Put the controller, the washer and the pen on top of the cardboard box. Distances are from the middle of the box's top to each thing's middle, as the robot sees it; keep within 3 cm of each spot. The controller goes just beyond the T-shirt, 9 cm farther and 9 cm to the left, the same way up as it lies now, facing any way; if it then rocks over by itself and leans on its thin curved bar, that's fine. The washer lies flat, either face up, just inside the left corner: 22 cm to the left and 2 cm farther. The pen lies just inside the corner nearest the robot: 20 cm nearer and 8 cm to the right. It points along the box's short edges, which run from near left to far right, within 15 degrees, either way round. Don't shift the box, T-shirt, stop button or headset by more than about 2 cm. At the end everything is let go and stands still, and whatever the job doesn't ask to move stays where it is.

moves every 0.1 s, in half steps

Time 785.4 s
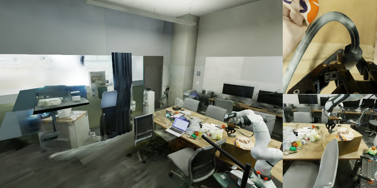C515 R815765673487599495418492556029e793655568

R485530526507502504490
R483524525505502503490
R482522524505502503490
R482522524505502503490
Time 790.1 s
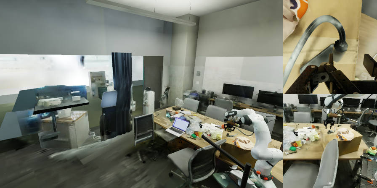C515 R811756677484599500417487554056e793653566

R443438394496470495500
R439462382494468494500
R440474378496468495500
R442478379497466493500
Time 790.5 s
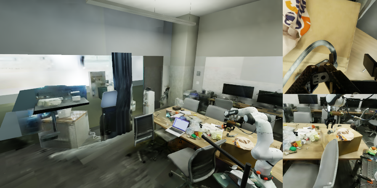C515 R801748665485599497409487540056e790643555

R460482406499474494500
R460482406502476494494
R460480406502474494494
R454480397503470492500
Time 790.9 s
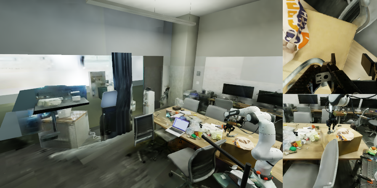C515 R794746655486599495405488528050e789638547

R464482413503476492500
R461482411504476493500
R459482407503474495500
R454484399502470494500
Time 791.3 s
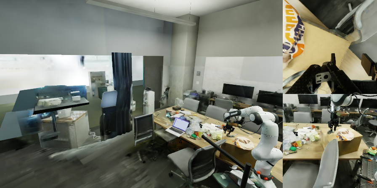C515 R787744645487599494402488516050e788633538

R465486416502476494500
R462488417504476493500
R460490413504474493500
R454494404504470493500
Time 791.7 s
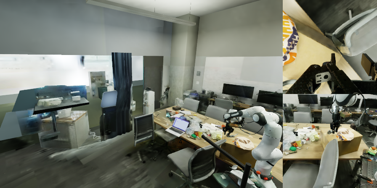C515 R780742636489599494401489504050e788630529

R463494419504476493500
R461496418504474493496
R460500416504472493500
R453504408504470493500
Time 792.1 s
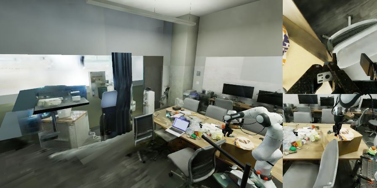C515 R773742626491599493401490491046e788629521

R465504423504476493500
R463506422506476494500
R462510421506472494500
R454514414506470494500
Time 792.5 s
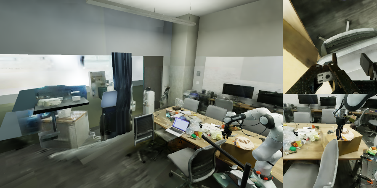C515 R765744617492599493403491479046e788628514

R466512429503476495500
R464516428503476495500
R461520428506472494500
R453524423506470494500
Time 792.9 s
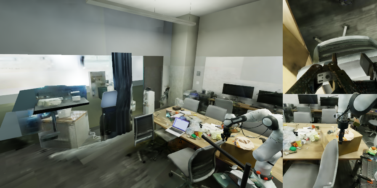C515 R759746610494600493405492469046e788627509

R464520435506476494500
R464522432506474494494
R464524432505474496494
R456528425505470496495
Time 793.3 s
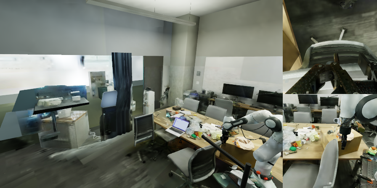C515 R750750600496600493410493456039e788627505

R466522439505476496500
R463524437505476496500
R460524434505474496500
R453530427505470496500
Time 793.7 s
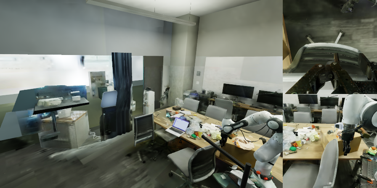C515 R743754592498600494416495445039e788628503

R464524439504476498500
R460524437504476498500
R459526436504476498500
R449530429506472499500
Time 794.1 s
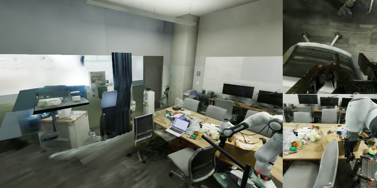C515 R735758585501600495424497435039e787628502

R461524440503478499500
R460526437503476499500
R459530436503476499500
R450536430503472499500
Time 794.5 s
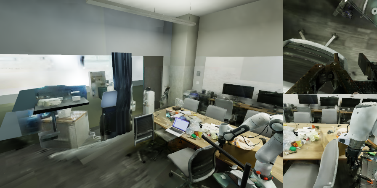C515 R728761576502600497432499426039e787628502

R460532442502478501500
R464538439500480500494
R466546436500480500494
R463554429500478500495
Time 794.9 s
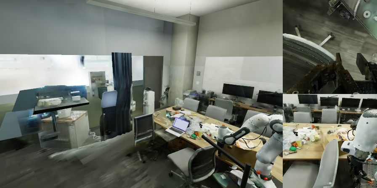C515 R721766568502600498441500419033e785628503

R473546441500482500500
R478552439500488500500
R484558438500492500500
R485568429
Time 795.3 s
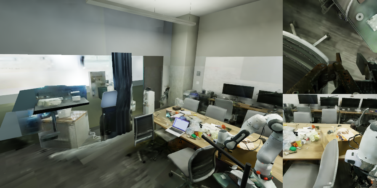C515 R717773561502600499448500415033e782628506

R491556441499498497500
R495562439
R499566441
R501570441
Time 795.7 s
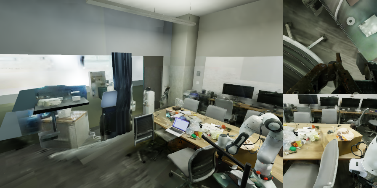C515 R715780554502600498449500414033e777628510

R511576437
R519576440
R520560453
R527550463
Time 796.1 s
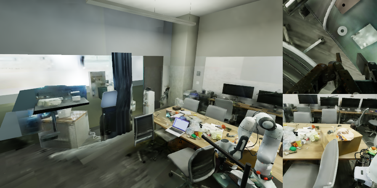C515 R716791545503600498449500414033e770630518

R531540475
R533530483
R538526490
R538520494
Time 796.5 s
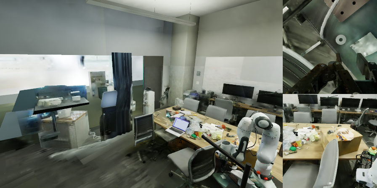C515 R719795543503600498449500414033e768631523

R536518493
R531512494
R527512492
R527510492
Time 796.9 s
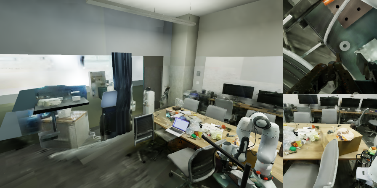C515 R722796543503600498449500414033e768632525

R527510492
R528510490
R524508490
R518506488
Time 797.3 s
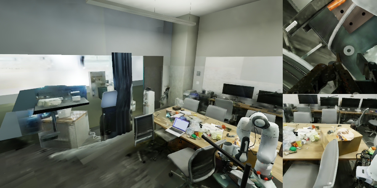C515 R725798544503600498449500414033e768632527

R513504487
R510502485
R509502487
R509502487
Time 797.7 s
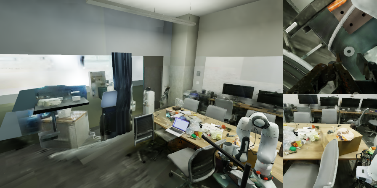C515 R725798544503600498449500414033e768632527

R511502488
R511502488
R511502488
R511502488
R511502488
R509502490
R504500493
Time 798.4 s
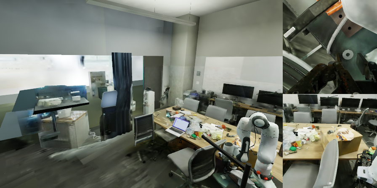C515 R726798543503600498448500414033e768632527

hold
hold
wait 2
R503504499
R504510498
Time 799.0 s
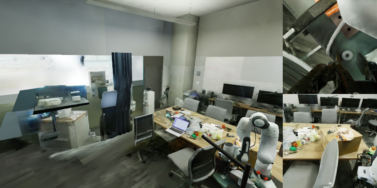C515 R726798542503600498448500414033e767632527

R504510498
R502516497
R499520497
R497516501
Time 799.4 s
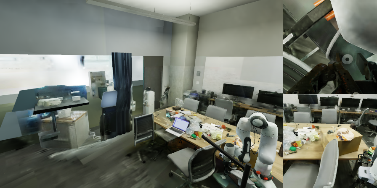C515 R728800541503600499448500414033e766633529

R495518504
R493520507
R492518509
R493514507
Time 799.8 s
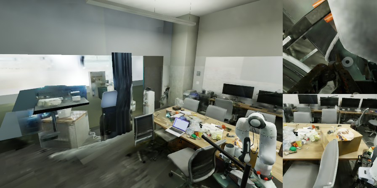C515 R728801541503600498448500415033e764634530

R493512507
R493508507
R493506507
R493506507
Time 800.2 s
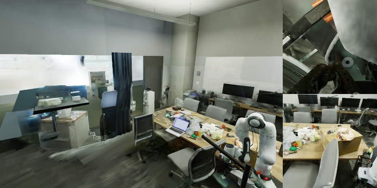C515 R728801541503600498448500415033e763634531

R493506507
R493506507
R493506507
R494506506
R497506505
R498506503
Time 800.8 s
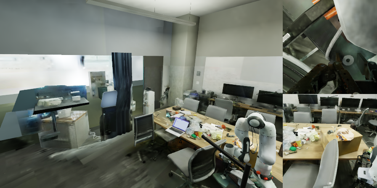C515 R727801541503600499448500415033e763635531

R498506503
R499506502500500500467
R499506502500500500467
R501506503498500499470
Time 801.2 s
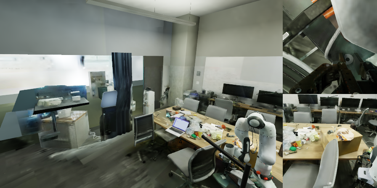C515 R726801541502600499448500415020e763635531

R502508504499500497479
R502508504499500497482
R502508504499500497482
R502508504499500497482
R502508504
R502508504
R502508504
R502508504
R502508504
R502508504
R502508504
R502508504
R502508504
R502508504
R502508504
R502508504
R501500503
R498494503
R497486505
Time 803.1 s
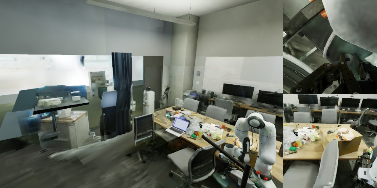C515 R725801541501600498447499415019e763634531

R500480507
R505474511
R508468513502496497490
R500458514503496495490
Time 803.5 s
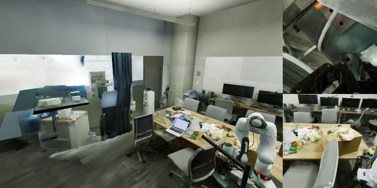C515 R722799541501600497446498416019e765633529

R490448515503496495490
R481440518503496495490
R475434522503494495490
R478414540503494495490
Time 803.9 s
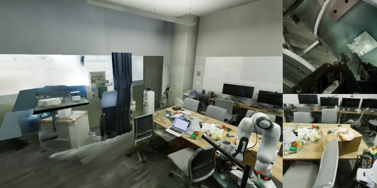C515 R717793542501600497446498416019e769631520

R481394557503494495490
R487372573502496497490
R490356580502496497490
R510352589501500498490
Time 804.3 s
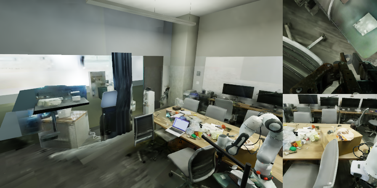C515 R712777553502600499446500416019e777628508

R528356594499504497490
R550384587498512499490
R564410577496518499490
R571432567496520499490
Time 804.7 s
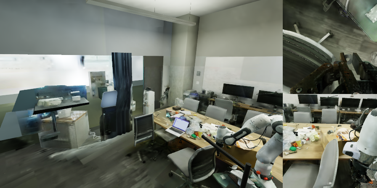C515 R717761567502600500440501420019e786628499

R559454545496516499490
R560460543497516498490
R566462545497516498490
R575460553497520498490
